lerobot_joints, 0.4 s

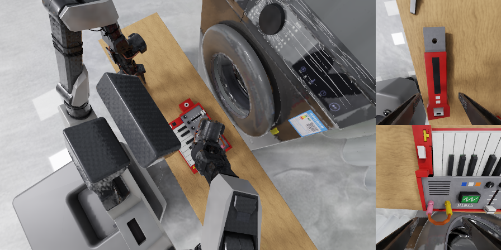R joints 49 109 -61 1 -35 -147, 335 -89 467, 48 1 -88, -2 100 0, 69. L joints 10 98 -28 2 -19 -67, 202 324 410, -4 -25 -97, 98 -20 1, 58. Camera 186 -105 1167, 13 19 -97, 83 -56 0
{"right_j1.pos": 48.7, "right_j2.pos": 109.3, "right_j3.pos": -60.9, "right_j4.pos": 1.3, "right_j5.pos": -35.1, "right_j6.pos": -146.8, "right_grip.pos": 78, "left_j1.pos": 10.2, "left_j2.pos": 98.0, "left_j3.pos": -27.6, "left_j4.pos": 1.9, "left_j5.pos": -18.8, "left_j6.pos": -67.0, "left_grip.pos": 65}

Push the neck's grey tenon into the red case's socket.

{"right_j1.pos": 48.7, "right_j2.pos": 109.3, "right_j3.pos": -60.9, "right_j4.pos": 1.3, "right_j5.pos": -35.1, "right_j6.pos": -146.8, "right_grip.pos": 78, "left_j1.pos": 10.4, "left_j2.pos": 100.2, "left_j3.pos": -25.5, "left_j4.pos": -2.2, "left_j5.pos": -19.5, "left_j6.pos": -69.6, "left_grip.pos": 66}
